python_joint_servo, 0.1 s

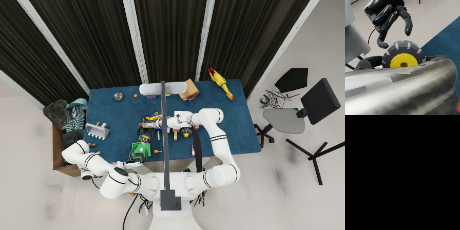R joints 101 -83 -2 -80 96 -23 245, 297 150 173, -73 42 -53, 60 77 -22, 75, tips -9 76 138, -18 141 151, -18 82 83, -33 77 73, -53 77 67. L joints -40 -78 38 -85 125 87 -240, 235 178 169, 93 -32 -20, -36 -90 -24, 46, tips -3 86 144, 13 127 161, 19 77 104, 39 77 99, 54 76 80. Camera -154 7 1356, 45 -3 -89, -6 -100 0
right.servo_j([1.769, -1.445, -0.030, -1.393, 1.682, -0.408, 4.275])
right.gripper.move(0.075)
right.move_thumb(-0.009, 0.076, 0.138)
right.move_index(-0.018, 0.141, 0.151)
right.move_middle(-0.018, 0.082, 0.083)
right.move_ring(-0.033, 0.077, 0.073)
right.move_little(-0.053, 0.077, 0.067)
left.servo_j([-0.699, -1.368, 0.668, -1.476, 2.178, 1.510, -4.184])
left.gripper.move(0.046)
left.move_thumb(-0.003, 0.086, 0.144)
left.move_index(0.013, 0.127, 0.161)
left.move_middle(0.019, 0.077, 0.104)
left.move_ring(0.039, 0.077, 0.099)
left.move_little(0.054, 0.076, 0.080)

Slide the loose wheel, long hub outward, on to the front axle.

right.gripper.move(0.029)
right.move_thumb(-0.009, 0.075, 0.138)
left.servo_j([-0.715, -1.374, 0.658, -1.480, 2.158, 1.498, -4.200])
left.gripper.move(0.054)
left.move_thumb(-0.003, 0.086, 0.143)
